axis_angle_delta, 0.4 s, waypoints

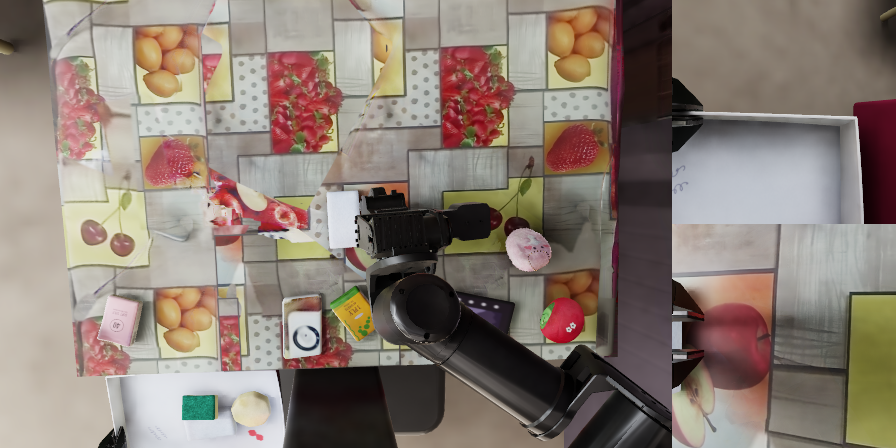R 211 -45 21, 0 15 -99, -100 -8 -1, 22. L -205 396 -75, 40 2 -91, 5 -100 0, 3. Camera 296 18 875, -11 -1 -99, 1 -100 1

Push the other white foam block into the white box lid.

right position: -0.2 6.1 0.2; rotation: 0.00 -0.22 0.98 18.2; gripper: 2.1
left position: 0.0 0.0 0.0; rotation: -0.78 0.13 -0.61 0.1; gripper: 0.0
